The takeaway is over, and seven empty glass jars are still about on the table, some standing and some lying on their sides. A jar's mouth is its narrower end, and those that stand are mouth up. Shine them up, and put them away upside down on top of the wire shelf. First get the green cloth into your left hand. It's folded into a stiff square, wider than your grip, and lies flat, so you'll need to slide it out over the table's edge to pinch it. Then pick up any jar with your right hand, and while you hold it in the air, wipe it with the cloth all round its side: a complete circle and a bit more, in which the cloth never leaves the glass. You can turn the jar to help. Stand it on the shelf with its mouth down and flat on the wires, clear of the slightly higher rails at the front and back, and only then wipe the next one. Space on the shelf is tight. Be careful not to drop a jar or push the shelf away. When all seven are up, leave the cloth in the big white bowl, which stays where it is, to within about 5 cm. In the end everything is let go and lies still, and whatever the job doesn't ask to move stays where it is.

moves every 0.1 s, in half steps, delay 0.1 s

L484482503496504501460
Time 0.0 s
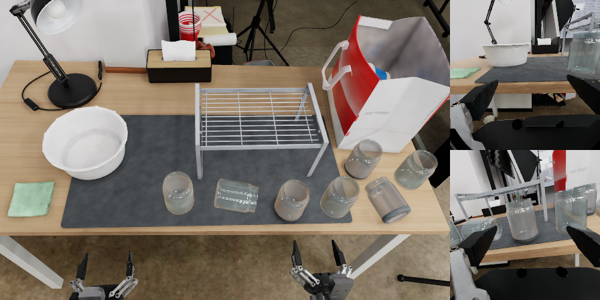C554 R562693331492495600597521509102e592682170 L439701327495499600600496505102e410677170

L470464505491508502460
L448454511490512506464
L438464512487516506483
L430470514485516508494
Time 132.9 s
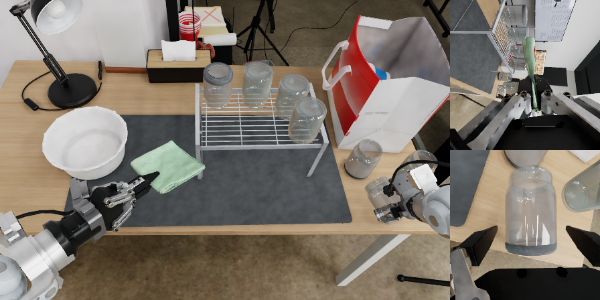C554 R622703357511587548592472529101e626579254 L477632336568517572504402519006e397551231

R504516504
R500514506
R500508506
R500504503500498500460
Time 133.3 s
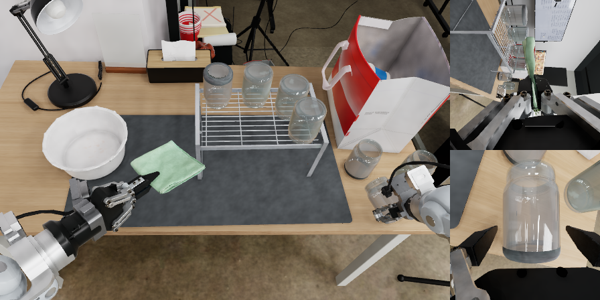C554 R623706358512587548592472529101e625579257 L477632336568517572504402519006e397551231

R499500501500498500460
R499500501500500500460
R500500500500500500460
R499500499500500500460
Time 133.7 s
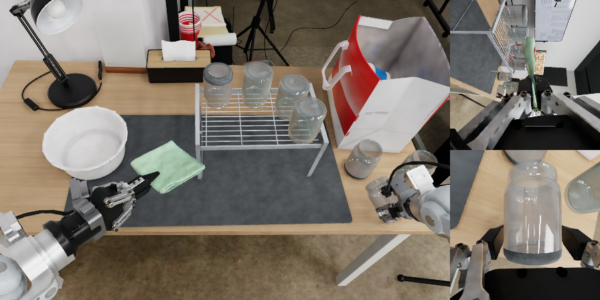C554 R623706358511587548592472529075e624580257 L477632336568517572504402519006e397551231

R499500499500500500460
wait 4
R484478501499494501490
R469454501499488501490
R446454511501480501490
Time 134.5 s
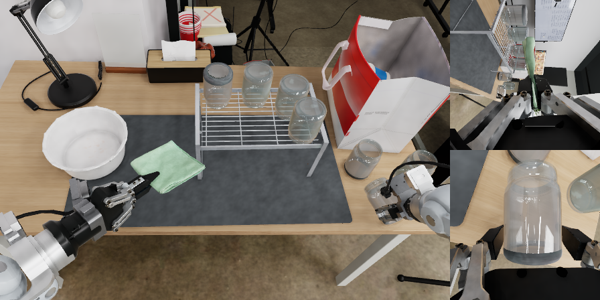C554 R621705357510588547591473532075e624579257 L477632336568517572504402519006e397551231

R430470512500474503490
R430484506498474504490
R432482507500474503490
R427484509500474503490
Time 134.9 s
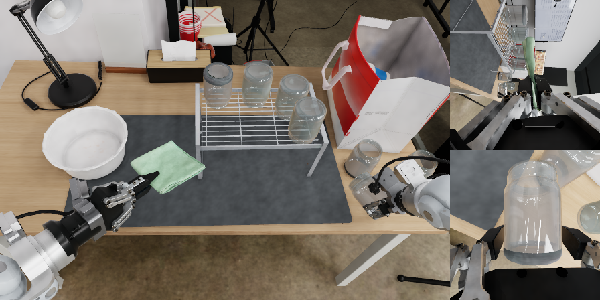C554 R609699358500588547585475547075e622575256 L477632336568517572504402519006e397551231

R430486509500476503490
R432486507501474504490
R426490504500472506490e497502508
R432490505498476504490e497504511
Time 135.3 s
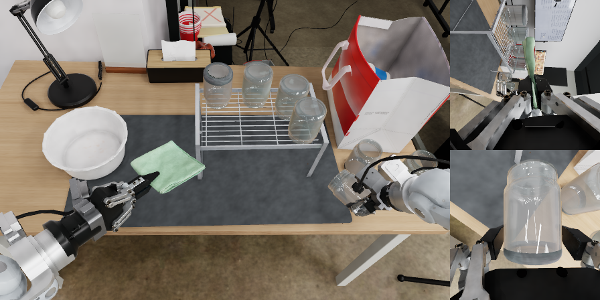C554 R595697359489588545575477562075e620573258 L477632336568517572504402519006e397551231

R430490506500476503490
R429488507501474504490
R432488507501474504490
R434488508500474503490
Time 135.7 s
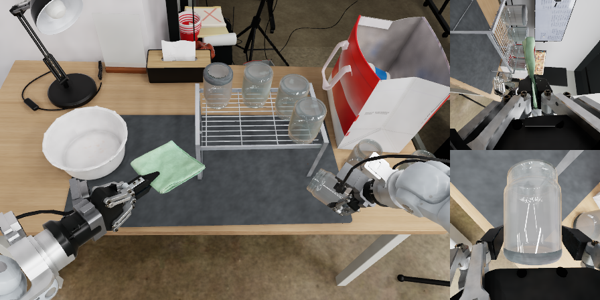C554 R581695360479588542563480575075e618573261 L477632336568517572504402519006e397551231

R430486509500472503490
R439486509503476503490e492506518
R440486508503476503490e493508517
R432484507500472503490
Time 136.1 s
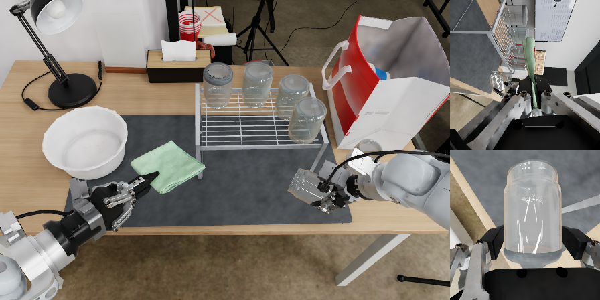C554 R568693360470588537549481585075e614572265 L477632336568517572504402519006e397551231

R440484508501476501490
R443482511504476502490
R436482506503470500490
R444484507503476500490
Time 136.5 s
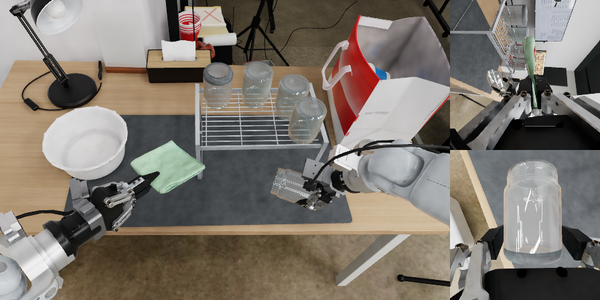C554 R555690360462587531532481593075e611572269 L477632336568517572504402519006e397551231

R446480508503476500490e488508519
R440480505503470500490e485510522
R447478510503478503490
R451478509503476500490
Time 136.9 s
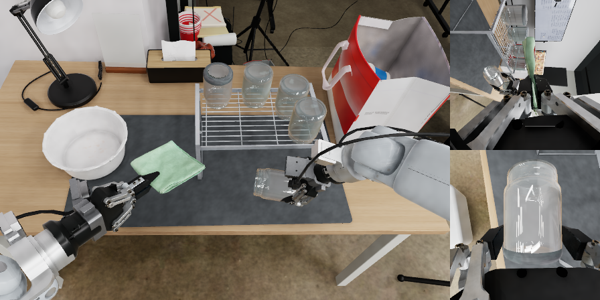C554 R544687361457587525514480597075e607573273 L477632336568517572504402519006e397551231

R443476505504468499490
R454478509504478499490
R458476508504478499490
R449472506504468499490e479506521
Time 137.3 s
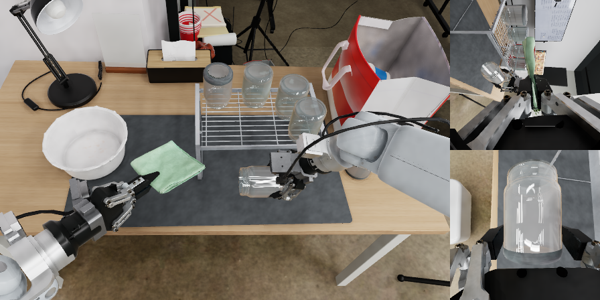C554 R535683361454587518496478597075e602572277 L477632336568517572504402519006e397551231

R434464508507462499490e472508525
R439462509507464499490
R442460507507464499490
R442458507507464499490
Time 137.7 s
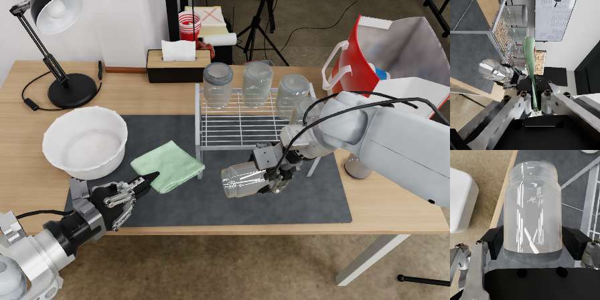C554 R523677360451587509471475592075e596572281 L477632336568517572504402519006e397551231

R442454504507464499490
R440452502508462500490
R435444499507462502490e469508519
R431440495507464502490e468510521
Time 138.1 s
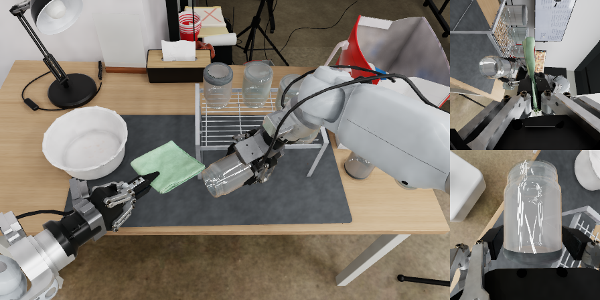C554 R512668359451587499447471580075e588572285 L477632336568517572504402519006e397551231

R421428487507468505490
R421420477507472505490
R436428476505482503490
R453440477504490502490
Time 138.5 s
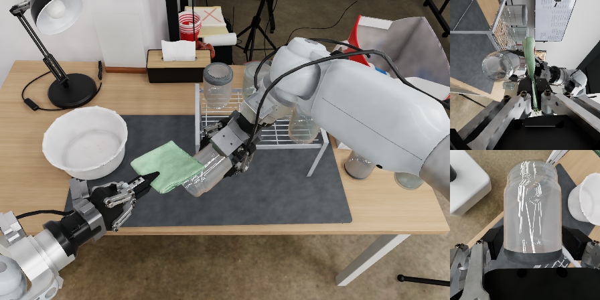C554 R497656355451587491432468566075e582571287 L477632336568517572504402519006e397551231

R478468487e501498499
R490486495e507506502
hold
hold
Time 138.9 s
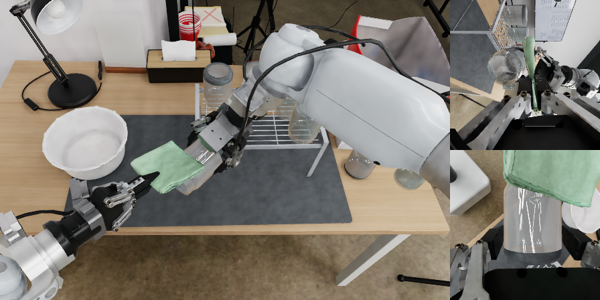C554 R493650353451587491430467563075e581570286 L477632336568517572504402519006e397551231

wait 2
R499486501
R497472503
R497472503502500506490 L500500500492498491495e514490506
R499482499505498509490 L500500500484496482495e514490506
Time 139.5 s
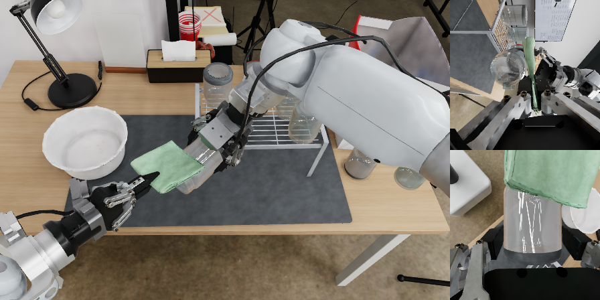C554 R493648353451587490430467563075e582570286 L477631337568516572502402520006e397551231

R503486492510492515490 L500506500468492470495
R505486488514488522490 L499508499456490456495
R506480486514488528490e573528483 L503504495449490446495
R505478488512488529490e574542487 L503506495445490442495e449542476
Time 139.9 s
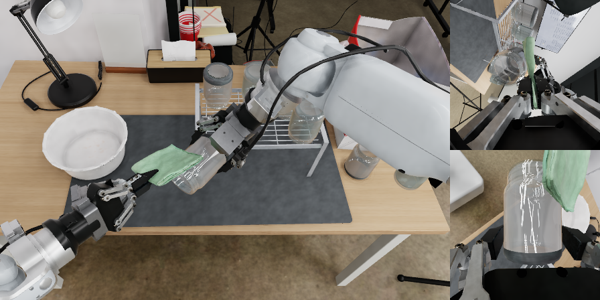C554 R495646352442581494431455556075e590571283 L477631337567516572475413542006e397551230

R498476489508490533490 L506502495445490442495e435556469
R496472490507492534490 L507498493445490439495
R499470496507496534490 L510498494447490440495
R497470497505498533490e560570492 L507500493445490442495e438574469
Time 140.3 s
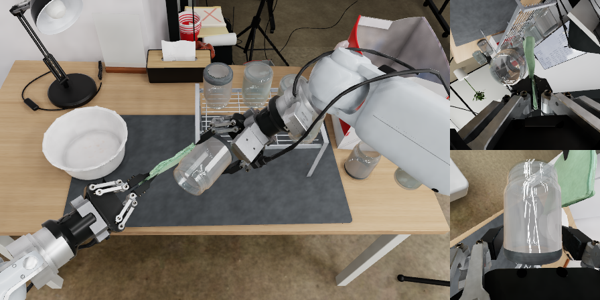C554 R497642350426568494439437548075e603580281 L477632337567515573439456566006e387560226

R496470498504500534490e561582494 L509498492445492442495e430592463
R492464500505502539490 L510490494447490437495
R491468502505506539490 L509492495448490439495
R490472501504508537490e542568484 L512496492447492440495
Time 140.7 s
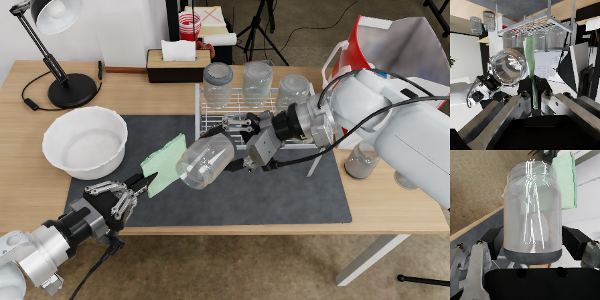C554 R497637350413548497456423546075e614593278 L476633337566516573425515565006e377574221

R489478502504510534490e539574484 L512494492447492440495
R486476505504514534490 L510490494448490439495
R486480505505516530490 L510488494448490439495
R484488503506516527490 L509490495448490439495
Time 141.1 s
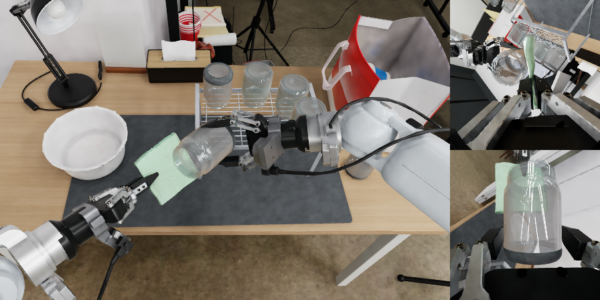C554 R496632353404526508480413545075e621604274 L477633337567516573439568541006e372585218

R483494505508518525490e522562483 L507490496448490439495
R480498504509518522490e519564486 L506490498448488439495e489536494
R480498504509520522490 L506488498450488440495e493530495
R479504503512520519490 L506490498448490442495
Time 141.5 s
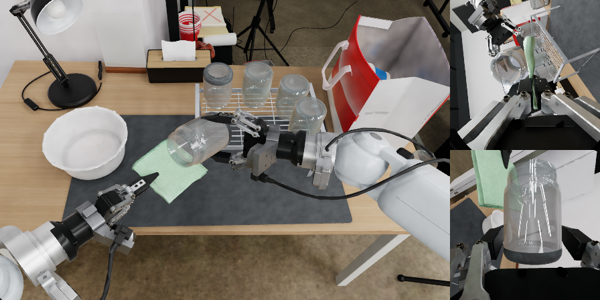C554 R493629356403508524502408539075e626614271 L477633337567516573475597502006e369594217

R480508502515520516490 L504492499447488440495
R479510503515518514490 L501490501448486439495
R479514503518518511490 L501490501448488439495
R479518503519518510490 L500490500450488440495
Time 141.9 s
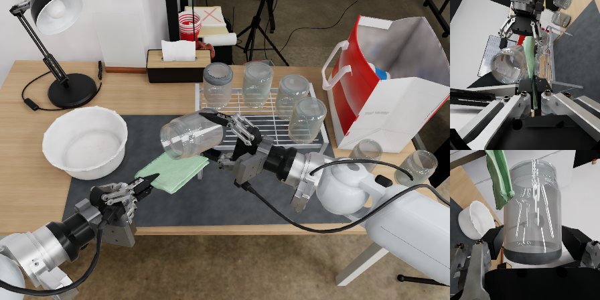C554 R491628360408493540519405526075e626620270 L478632336567516573520590462006e367600216

R479520500522516510490 L497490503448486442495
R482522500525514510490 L498492504447486440495
R484528501525512507490 L498490504448486442495
R487532501527510506490 L496492504448486442495
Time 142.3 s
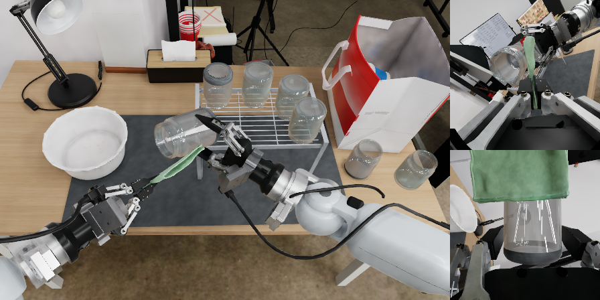C554 R488630362415478548528404505075e623627273 L478632336567517572557551435006e367604215

R490530501529508506490e474556515 L495490507447486440495
R493532501531506507490e472558514 L492494509447484440495
R500526500529504509490 L491496508448484442495
R501524499531502507490 L490498509447484443495
